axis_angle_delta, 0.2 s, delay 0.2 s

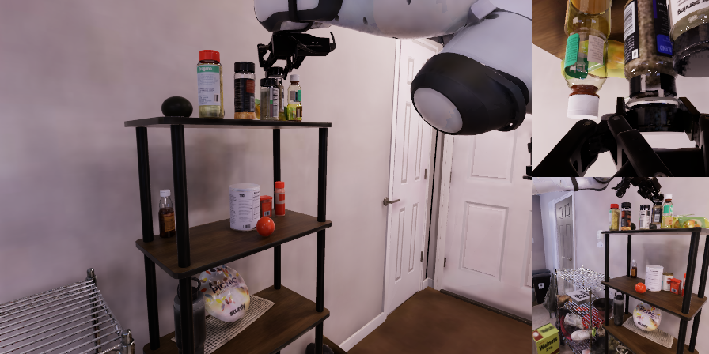R 792 -83 489, 71 -36 -60, 45 89 -1, 51. Camera 116 539 308, 75 -64 -14, -65 -76 -1

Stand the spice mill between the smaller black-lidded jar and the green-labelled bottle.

position: 0.5 0.0 -2.5; rotation: 0.62 -0.21 -0.75 0.7; gripper: 1.1
